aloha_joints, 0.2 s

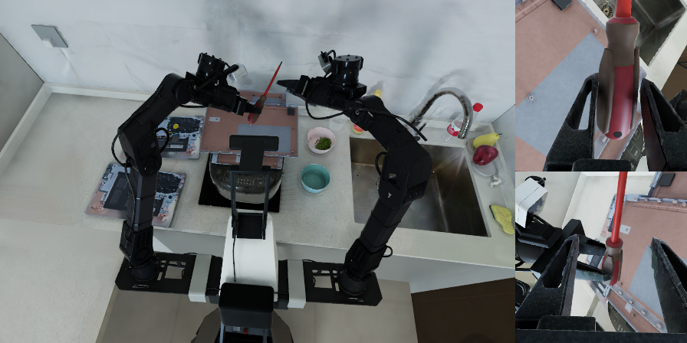R joints 29 88 -103 23 25 36, 404 -83 420, 50 80 -33, 33 -53 -78, 51. L joints -39 110 -135 53 -23 -3, 378 3 355, 20 -83 -53, -71 -49 50, 28. Camera -166 -22 988, 47 1 -88, 5 -100 2
[-0.687, 1.924, -2.354, 0.926, -0.405, -0.059, 0.28, 0.507, 1.541, -1.802, 0.395, 0.430, 0.634, 0.50]

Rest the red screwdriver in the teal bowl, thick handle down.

[-0.687, 1.923, -2.351, 0.923, -0.407, -0.059, 0.00, 0.507, 1.541, -1.802, 0.395, 0.430, 0.634, 0.49]
